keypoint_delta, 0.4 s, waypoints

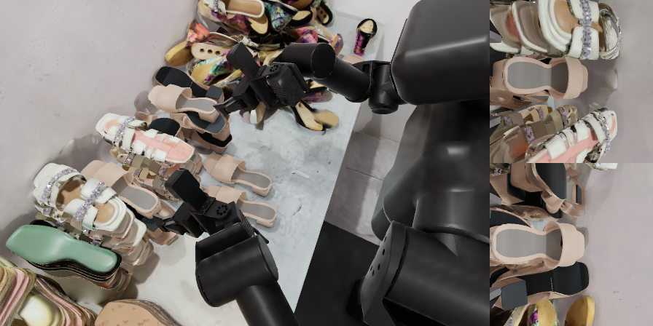R -55 654 600, -71 60 38, 43 -6 90, 76. L -172 669 283, -74 53 42, 52 4 85, 69. Camera 929, 0 86 51, 100 0 0

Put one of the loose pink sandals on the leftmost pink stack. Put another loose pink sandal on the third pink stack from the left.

R501501500499502497503501505 L501501498500501502497500494
